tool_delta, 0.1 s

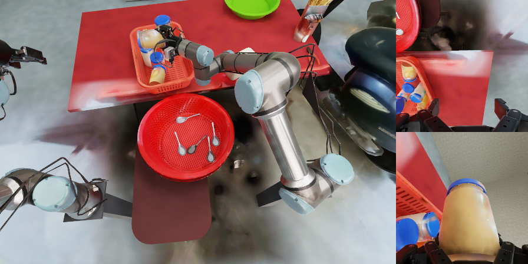R -206 680 844, -76 19 62, -2 -97 26, 74. L -577 511 514, 0 86 50, -99 7 -12, 88. Camera 928, -1 90 44, 100 1 0

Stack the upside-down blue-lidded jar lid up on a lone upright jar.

R500500500500500500459 L444452538513492481500
